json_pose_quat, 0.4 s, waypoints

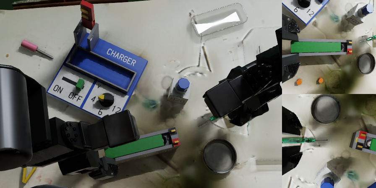R 370 -253 46, -5 10 -99, 88 48 1, 22. L 273 4 56, 10 -40 -91, -97 -23 -1, 29. Camera 139 7 857, 31 -8 -95, -2 -100 8
{"right": {"position": [0.370, -0.253, 0.046], "rotation": [0.048, -0.507, -0.860, -0.032], "gripper": 0.022}, "left": {"position": [0.273, 0.004, 0.056], "rotation": [0.130, 0.767, -0.606, 0.169], "gripper": 0.029}}

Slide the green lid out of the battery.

{"right": {"position": [0.337, -0.190, 0.085], "rotation": [0.212, -0.543, -0.796, -0.163], "gripper": 0.050}, "left": {"position": [0.272, 0.006, 0.054], "rotation": [0.128, 0.768, -0.606, 0.165], "gripper": 0.014}}
